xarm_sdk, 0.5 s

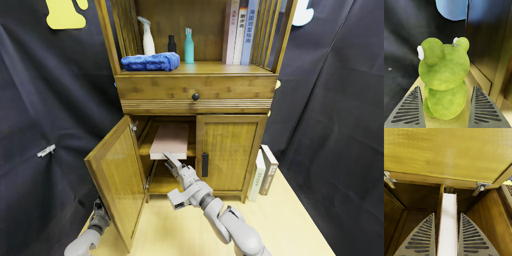R 567 133 373, 78 63 8, -13 3 99, 55. L 616 411 102, 96 0 -27, 0 -100 0, 119. Base. Camera 52 23 822, 87 0 -50, 0 -100 -1
right.set_servo_cartesian([566.5, 132.6, 373.4, 85.5, 6.1, 128.5])
right.set_gripper_position(388)
left.set_servo_cartesian([616.0, 410.5, 102.3, -179.4, -74.6, -0.6])
left.set_gripper_position(843)
base.move(0.0, 0.0, 0.0)

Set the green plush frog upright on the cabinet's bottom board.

right.set_servo_cartesian([540.4, 120.8, 371.7, 96.4, 0.3, 124.9])
right.set_gripper_position(396)
left.set_servo_cartesian([639.4, 410.6, 101.3, -179.7, -74.9, -0.2])
left.set_gripper_position(850)
